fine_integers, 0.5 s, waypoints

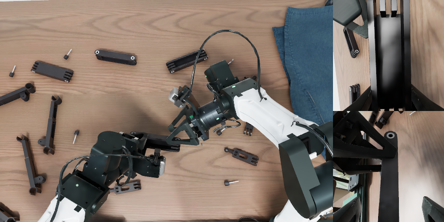R 248 18 126, -29 86 -42, 72 -10 -69, 58. L 236 92 110, 60 -46 -66, -69 13 -71, 33. Camera 30 19 907, 34 1 -94, -2 -100 -2
24821,1811,12597,-17550,-9907,-2402,5806,23591,9206,10977,-15449,21647,-11609,3267

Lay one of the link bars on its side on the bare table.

23708,4387,11433,-17854,-9549,-2221,5716,23637,9196,11050,-15437,21633,-11631,2200
